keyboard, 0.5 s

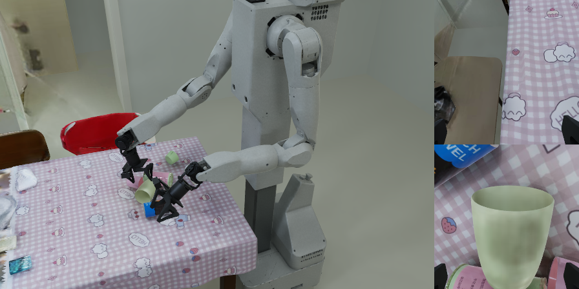R -341 1213 1491, 28 95 -11, -93 30 21, 89. L -224 1086 1142, -71 60 -38, -37 14 92, 89. Base. Head 0 66. Camera 1320, 0 56 83, 100 0 0

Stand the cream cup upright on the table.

R> d6 f44 w12 i7 q1 l1
